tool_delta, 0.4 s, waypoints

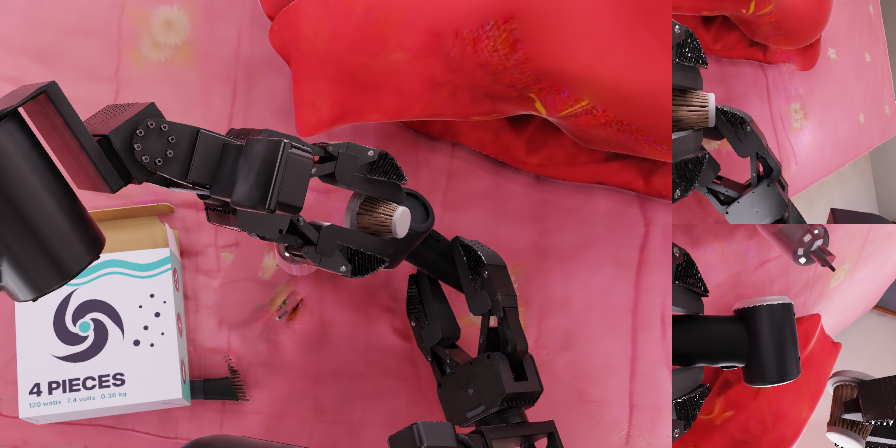R 105 901 136, -27 25 93, 56 -74 37, 41. L 44 783 152, 79 60 -11, -23 13 -96, 33. Camera 994, 0 98 19, 100 0 0

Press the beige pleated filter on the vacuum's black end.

R500500500500500500459 L517451528538540450467
